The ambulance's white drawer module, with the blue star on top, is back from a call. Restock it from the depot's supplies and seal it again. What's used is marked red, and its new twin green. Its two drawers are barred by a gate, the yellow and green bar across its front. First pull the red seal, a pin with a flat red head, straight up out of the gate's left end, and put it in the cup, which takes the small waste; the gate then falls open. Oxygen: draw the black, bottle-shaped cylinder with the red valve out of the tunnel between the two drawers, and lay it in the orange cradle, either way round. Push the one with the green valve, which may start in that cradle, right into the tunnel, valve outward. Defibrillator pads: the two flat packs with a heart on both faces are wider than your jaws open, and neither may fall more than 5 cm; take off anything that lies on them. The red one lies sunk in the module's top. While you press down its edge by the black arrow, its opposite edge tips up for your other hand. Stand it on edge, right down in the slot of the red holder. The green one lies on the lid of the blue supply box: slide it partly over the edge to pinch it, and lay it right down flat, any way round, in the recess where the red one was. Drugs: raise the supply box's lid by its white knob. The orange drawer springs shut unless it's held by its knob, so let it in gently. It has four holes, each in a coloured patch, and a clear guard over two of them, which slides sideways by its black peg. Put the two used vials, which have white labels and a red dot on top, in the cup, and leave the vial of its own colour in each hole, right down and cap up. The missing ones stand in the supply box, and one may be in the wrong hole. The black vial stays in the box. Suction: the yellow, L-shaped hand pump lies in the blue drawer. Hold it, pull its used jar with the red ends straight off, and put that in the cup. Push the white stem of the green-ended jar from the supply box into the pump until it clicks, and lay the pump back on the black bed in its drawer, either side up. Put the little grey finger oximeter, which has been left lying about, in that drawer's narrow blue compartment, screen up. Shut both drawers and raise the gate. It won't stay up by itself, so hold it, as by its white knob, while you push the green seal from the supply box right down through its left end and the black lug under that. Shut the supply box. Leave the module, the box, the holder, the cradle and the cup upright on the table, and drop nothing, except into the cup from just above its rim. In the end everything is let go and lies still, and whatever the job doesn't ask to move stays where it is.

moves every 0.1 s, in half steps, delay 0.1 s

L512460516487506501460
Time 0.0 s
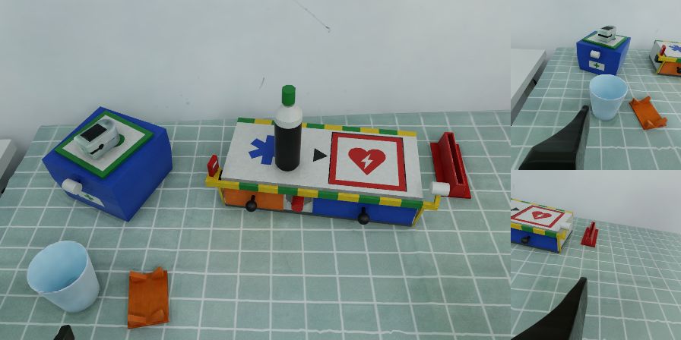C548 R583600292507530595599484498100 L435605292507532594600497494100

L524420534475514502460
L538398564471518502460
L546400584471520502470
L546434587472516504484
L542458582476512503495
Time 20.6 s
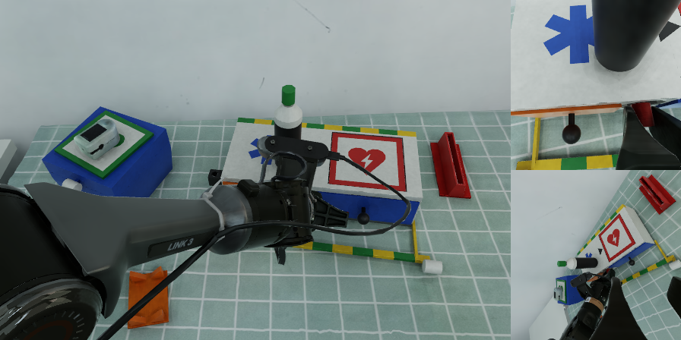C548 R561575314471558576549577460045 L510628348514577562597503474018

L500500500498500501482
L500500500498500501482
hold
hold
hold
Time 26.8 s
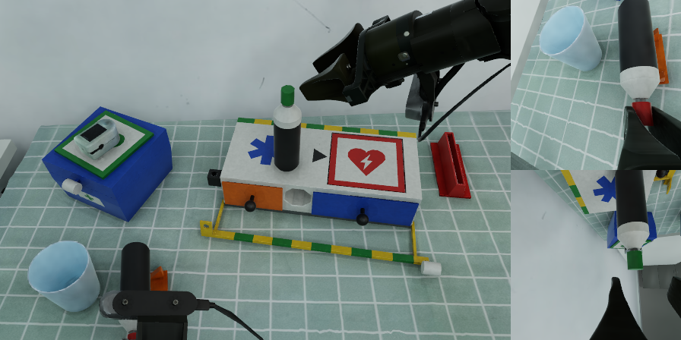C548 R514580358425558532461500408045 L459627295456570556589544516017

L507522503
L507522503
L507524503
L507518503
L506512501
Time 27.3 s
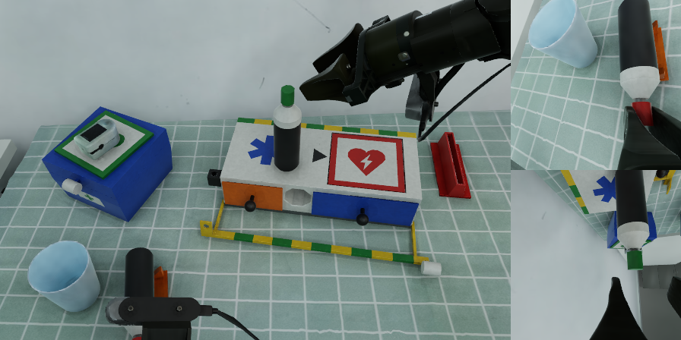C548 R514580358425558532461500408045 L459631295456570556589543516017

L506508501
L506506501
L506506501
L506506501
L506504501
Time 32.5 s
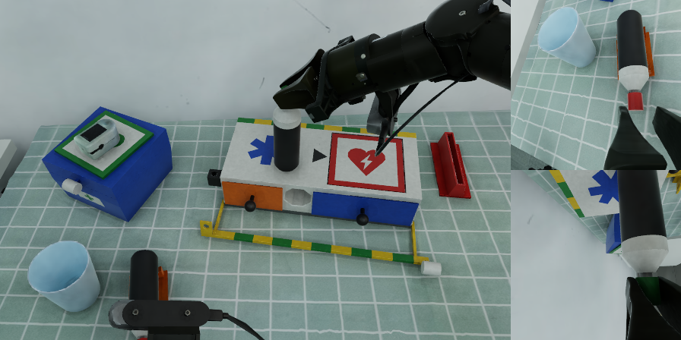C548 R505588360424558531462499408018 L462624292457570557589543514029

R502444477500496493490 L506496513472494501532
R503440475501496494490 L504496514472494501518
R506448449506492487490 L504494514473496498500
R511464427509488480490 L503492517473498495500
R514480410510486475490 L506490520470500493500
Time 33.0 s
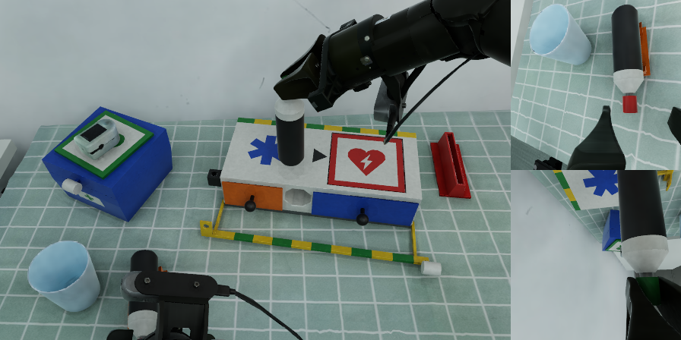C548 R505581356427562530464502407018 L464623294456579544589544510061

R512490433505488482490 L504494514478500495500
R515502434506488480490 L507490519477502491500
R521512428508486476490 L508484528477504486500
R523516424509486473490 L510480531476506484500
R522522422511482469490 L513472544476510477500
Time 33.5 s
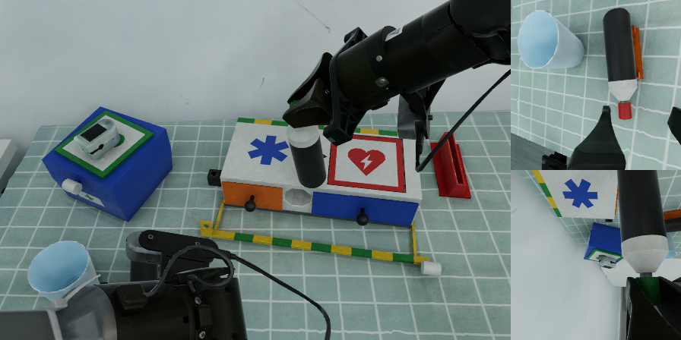C548 R508580341434571526475512404018 L466621299462588530592540501061

R522528422512478466490 L515464554476514473500
R520524442509484473490 L512472545482512476500
R518526451507484474490 L509466551489516476500
R518530451509482473490 L506460558492518472500
R516530454509482473490 L506458558495518473500
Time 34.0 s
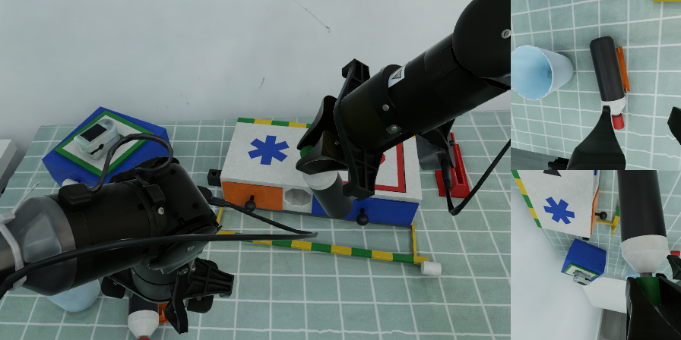C548 R510586327446581523492522403018 L467613309479596518597523488061

R517530456509482473490 L503452562502520473500
R518530460509480473490 L498448565507520474500
R518532460509482473490 L495444567510520475500
R519532462509480473490 L486442568514520477500
R518532465510480475490 L482442568518522479500
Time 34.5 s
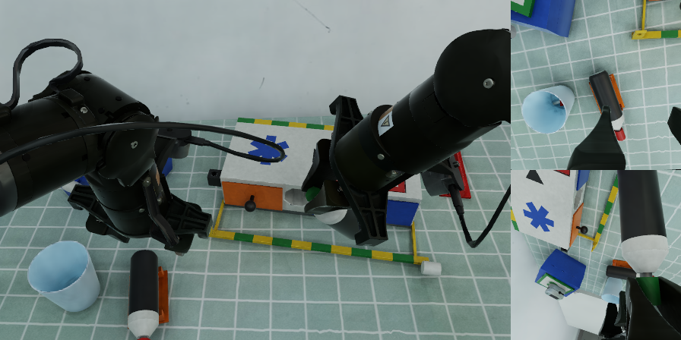C548 R512591319457588521508527404018 L466604320496598519597508476061

R517530468510480475490 L477440572520522480500
R514520477509486480490 L485456555516516485500
R516518480509486480490 L480458558518516487500
R518520479510484479490 L472458565519516485500
R518524477511480476490 L465454576524520485500
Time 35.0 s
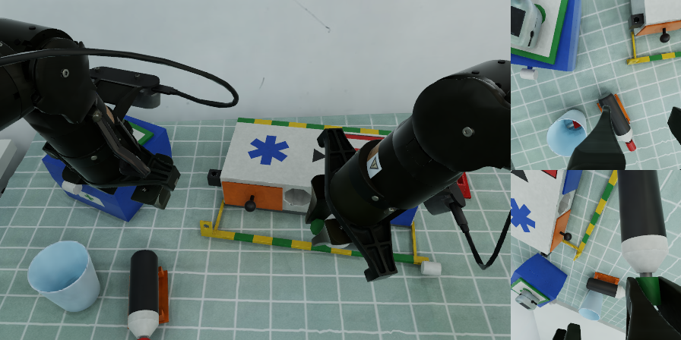C548 R513597313468592520525529408018 L460594331511596527593500463061

R518518484510486482490 L475468561519516488500
R519514485510484482490 L471482563516516492500
R519514485512482481490 L459492571515516493500
R519518481514478477490 L450492581516518492500
R518512487512484481490 L462494564513514494500
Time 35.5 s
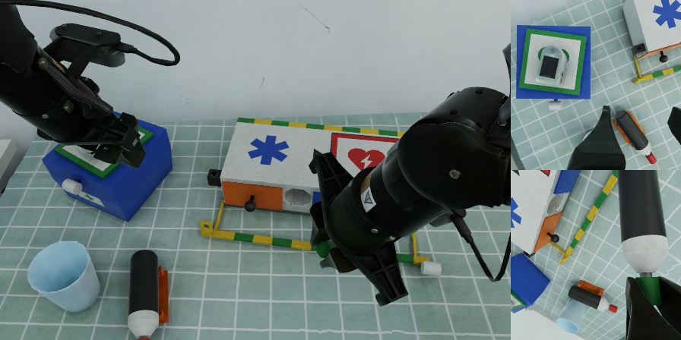C548 R515601309475594522538530413018 L454588341521592533588497452061

R519512488512484481490 L460508561511512495500
R520510490513482480490 L452520563510512496500
R520514487515478479490 L441528571510514496500
R518510491511484484490 L453522556510510496500
R517508494511484484490 L450522553512508497500
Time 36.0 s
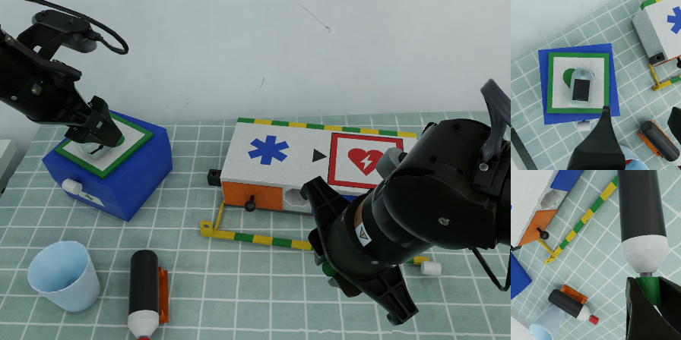C548 R517604306484595526553531421018 L444591353528590534581497442061

R516508495514480481490 L442524553512508497500
R516510495517476478490 L430530561515508498500
R515508498513482483490 L444524550511506498500
R513512499515478479490 L466514533509502499500
R512518497518472472490 L485506521506498498500
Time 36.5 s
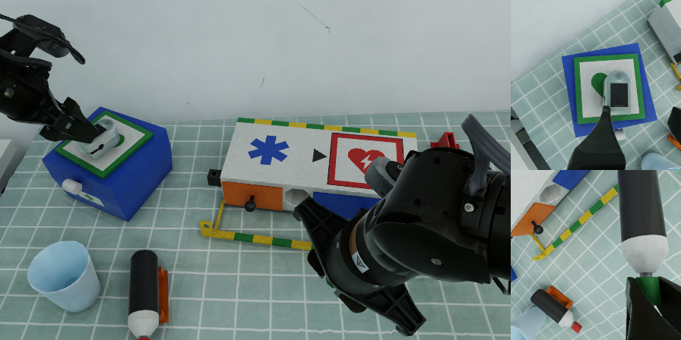C548 R517605304489595531564530429018 L435596360532588536577498436061

R506524498522466467490 L491502515
R502530503523464464490 L491502515504496500500
R498534511521464463490 L491504515
R491536515521464463490 L490504514
R479544523520464461490 L491504513
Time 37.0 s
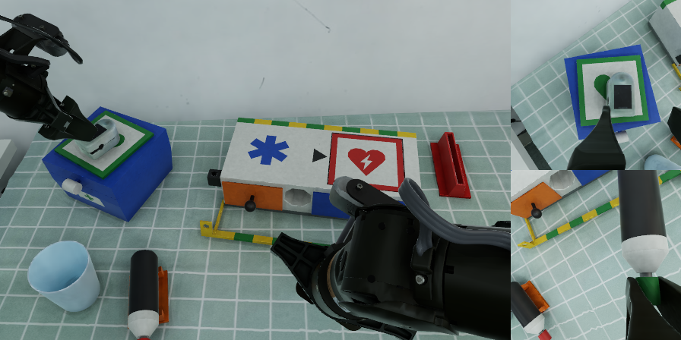C548 R516610303499591541583523450018 L434596361532587537577499436061

R467550530520464461490 L494502509
R459548533518468465490 L498502504
R461542532517472470490
R465534527514476477490
R476522522513482483490
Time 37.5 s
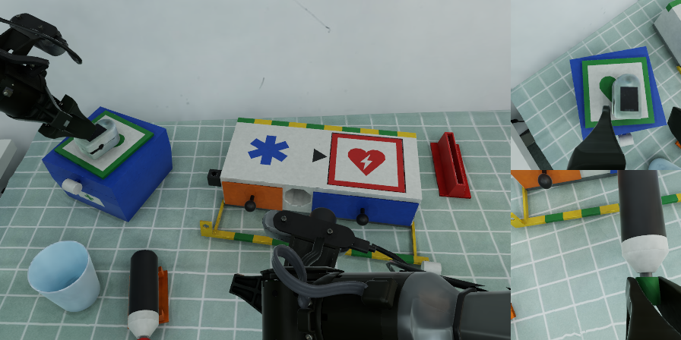C548 R508623307510586551596505472018 L434596362532586539578500437061

R484514524510486489490
R491510527509488492490
R494508528507490493490
R495508527507492493490
R497506525507494493490
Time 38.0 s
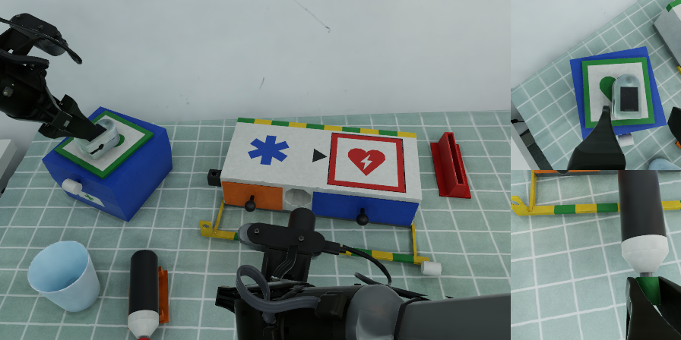C548 R505627309510584553598502478018 L434596362532586539578500437061

R498504527507494493490
R501504528506494494490
R501502528506496494490
R502500522507496496490
R502496518505498497490
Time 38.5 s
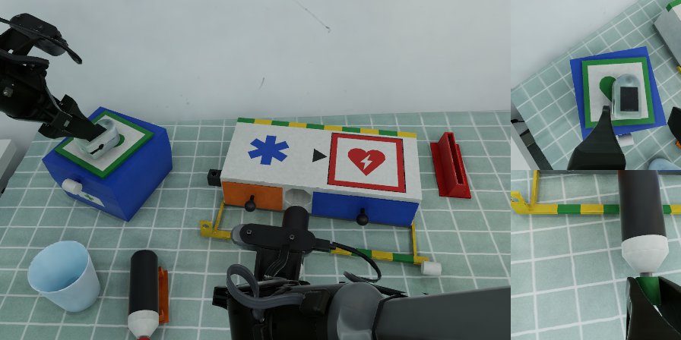C548 R504630312511583555598499481018 L434596362532586539578500437061

R505494516505498497490
R505494516
R507494515
R506494513
R505494511
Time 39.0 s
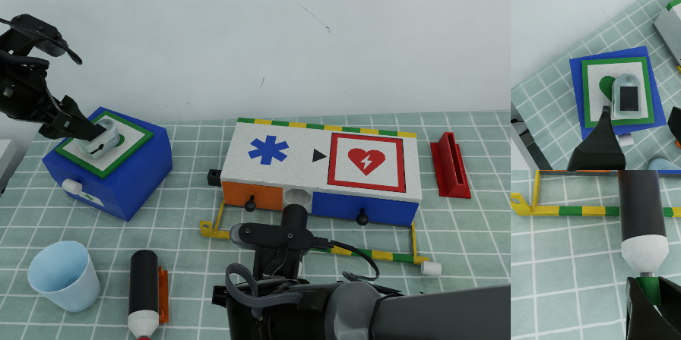C548 R504629313511582556598499482018 L434596362532587539578499437061

R503496508
R503496505
hold
hold
hold
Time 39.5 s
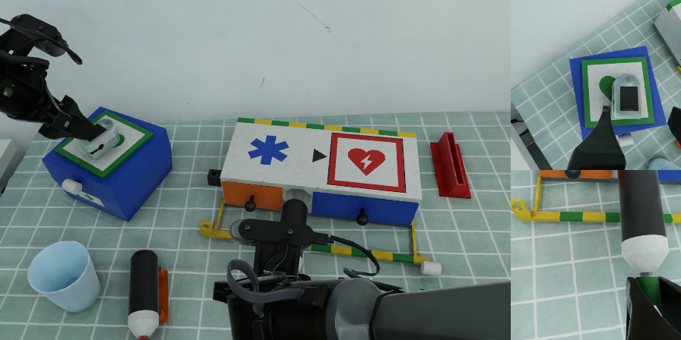C548 R504629314511582556598499483018 L434596362532587539578499437061

R504498510502502499490
R503496519504502500490
R505498527
R506500532
R507500538
R504502544
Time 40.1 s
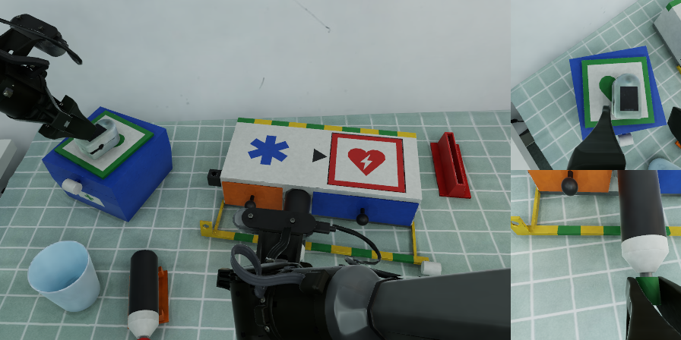C548 R505628318512581558598498482018 L434596362532587539578499437061

R509498563
R511498578
R509500556
R508500554
R506500555
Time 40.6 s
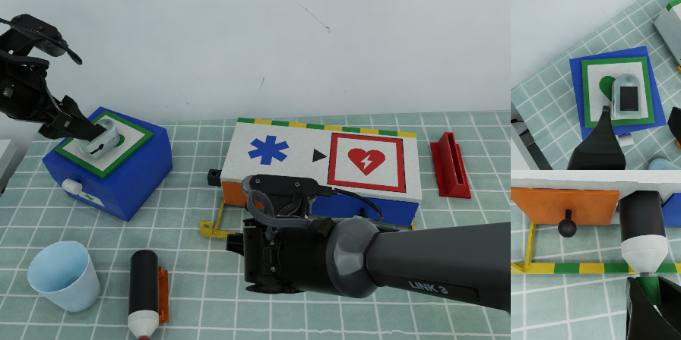C548 R508629332513581558598498482018 L434596362532587539578499437061

R507500552
R506500546
R503500538
R502500534
R501500528
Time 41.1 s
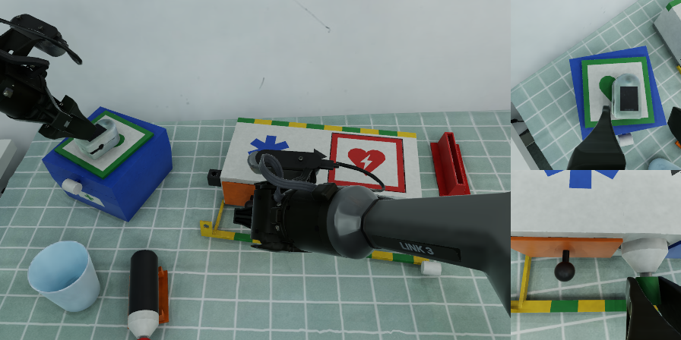C548 R510629341513580558598497482018 L434596362532587539578499437061

R501502523
R498502515
R499502513
R499502513
R498502515
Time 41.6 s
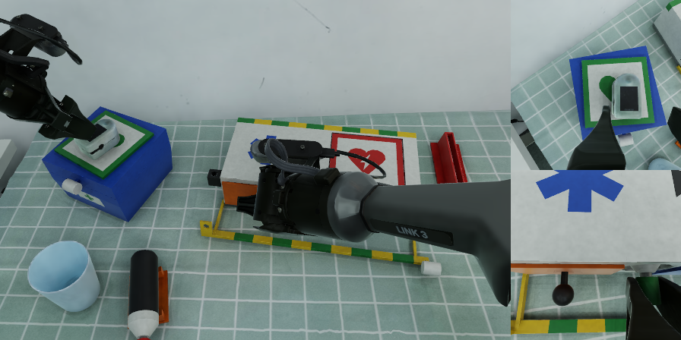C548 R510629346513580558598497482018 L434596362532587539578499437061

R499500517
R498502511
R496502505
R497500502
hold
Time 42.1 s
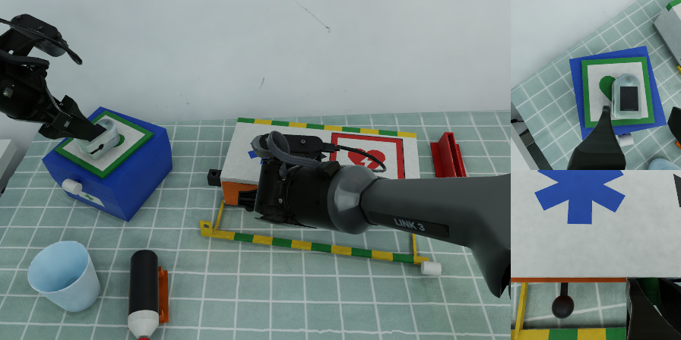C548 R511629347513581558598497482018 L434596362532587539578499437061

R497500502
hold
hold
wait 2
R501502502500500500514
R501502502500500500510
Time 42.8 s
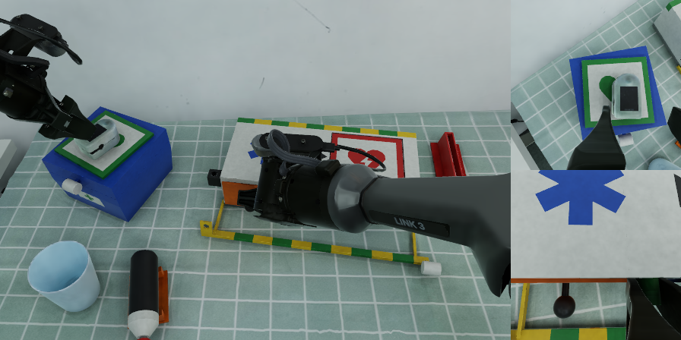C548 R510629347512581557598498482019 L434596362532587539578499437061

R501502502500502500507
hold
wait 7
R493468474
R489434448
R517418449493502500500
